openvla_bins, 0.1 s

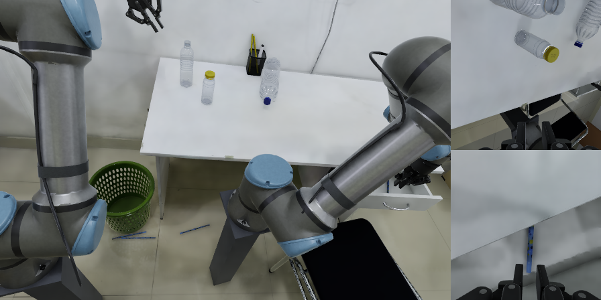R 684 133 1061, -16 64 75, 90 40 -15, 16. L -225 -412 899, 51 75 42, 86 -47 -19, 19. Camera 1478, 15 -64 -76

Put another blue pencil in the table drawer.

128 129 129 128 128 128 46 128 128 128 128 128 128 52
